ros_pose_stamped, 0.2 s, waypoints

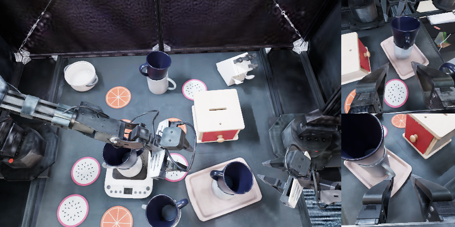R -115 -293 110, 42 67 -61, 85 -53 0, 33. L -93 -75 173, -16 -81 -57, -98 18 1, 44. Camera -285 -27 839, 45 0 -89, -3 -100 -2
right_pose: {position: {x: -0.1153, y: -0.2932, z: 0.1098}, orientation: {x: -0.786, y: -0.434, z: -0.387, w: 0.211}}
right_gripper: {position: 0.0326}
left_pose: {position: {x: -0.0931, y: -0.0754, z: 0.1732}, orientation: {x: 0.568, y: -0.678, z: 0.293, w: 0.362}}
left_gripper: {position: 0.0437}

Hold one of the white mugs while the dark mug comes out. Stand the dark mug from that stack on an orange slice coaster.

right_pose: {position: {x: -0.1289, y: -0.2960, z: 0.0990}, orientation: {x: -0.778, y: -0.427, z: -0.406, w: 0.217}}
right_gripper: {position: 0.0312}
left_pose: {position: {x: -0.1057, y: -0.0880, z: 0.1830}, orientation: {x: 0.556, y: -0.683, z: 0.294, w: 0.371}}
left_gripper: {position: 0.0428}
